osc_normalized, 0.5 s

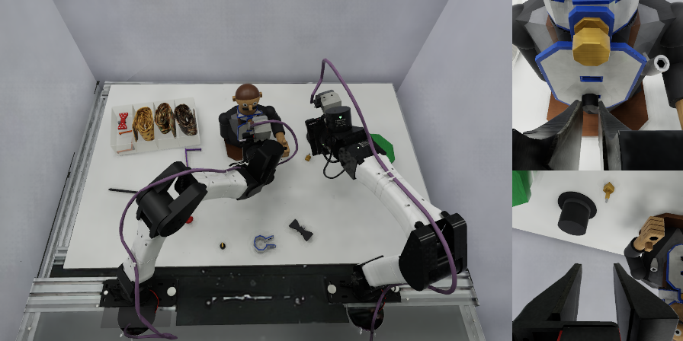R 381 -200 188, 79 10 -60, -25 95 -17, 37. L 437 5 109, 96 20 -17, 20 -98 0, 15. Camera -170 17 962, 50 -3 -87, -2 -100 3

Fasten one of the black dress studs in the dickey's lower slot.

[0.000, 0.000, 0.000, 0.000, 0.000, 0.000, 0.19, 0.002, -0.003, -0.001, 0.000, 0.000, 0.000, 1.00]
